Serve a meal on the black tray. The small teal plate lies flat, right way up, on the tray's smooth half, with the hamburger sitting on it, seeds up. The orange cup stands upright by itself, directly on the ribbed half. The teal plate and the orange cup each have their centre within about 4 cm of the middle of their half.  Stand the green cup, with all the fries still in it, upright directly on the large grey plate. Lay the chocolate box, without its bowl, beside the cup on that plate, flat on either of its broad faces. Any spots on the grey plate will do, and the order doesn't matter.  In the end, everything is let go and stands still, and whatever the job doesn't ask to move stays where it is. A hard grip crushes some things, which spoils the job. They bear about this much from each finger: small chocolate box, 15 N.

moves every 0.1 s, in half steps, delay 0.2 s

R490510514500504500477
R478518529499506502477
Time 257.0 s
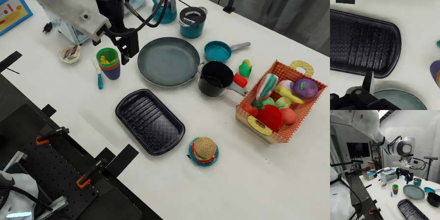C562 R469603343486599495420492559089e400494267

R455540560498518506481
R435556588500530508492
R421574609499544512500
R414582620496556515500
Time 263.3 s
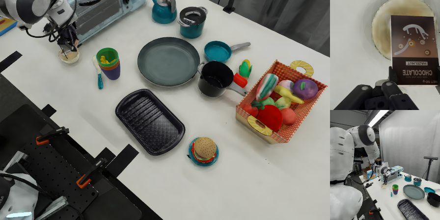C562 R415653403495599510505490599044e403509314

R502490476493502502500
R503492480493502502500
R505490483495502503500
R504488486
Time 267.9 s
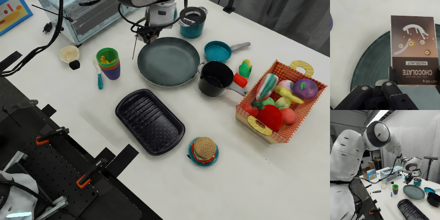C562 R493646394479595522571499570044e430518314

R558608468500512500500
R549586480501506498500
R539560492
R532542498
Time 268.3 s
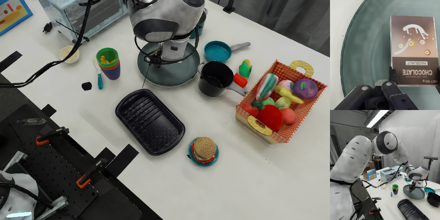C562 R500664385478595523576502565044e438527318

R526528503
R522522504
R519514505
R517512505
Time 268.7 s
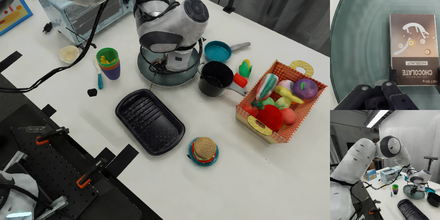C562 R502669384478595524576502565044e441530319

R515508504
R515508506
R515508506
R515508506
R512508503
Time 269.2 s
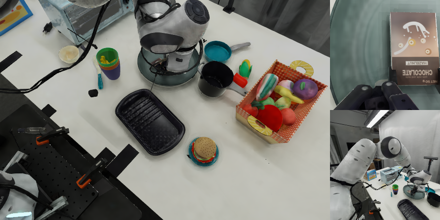C562 R503669384478595524576501565044e442531319

R508506502
R504502501
hold
hold
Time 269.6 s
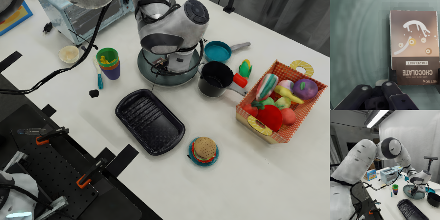C562 R505671385480595524577500564044e442532319

hold
hold
hold
R499498498498502499521
R499498498498502499521
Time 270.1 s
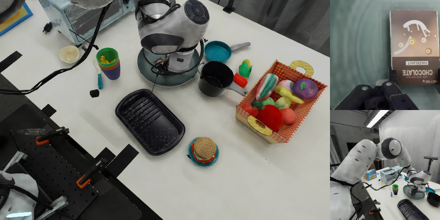C562 R505670385480595524577500564044e442532319

R499498498498502499518
R499498498498500499508
R504476493
R508456488
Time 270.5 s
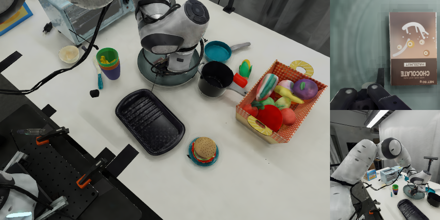C562 R505670385480595524577500564066e442532319

R518428465499494498522
R524406442497488495522
R529406400496478493519
R528414365494466492508
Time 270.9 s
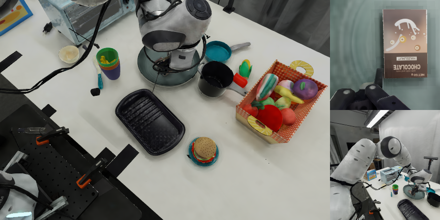C562 R509665384483596524576497564080e441529317

R529436334492454490500
R529456317493444488500
R527472310492436485500
R527482310490432483500
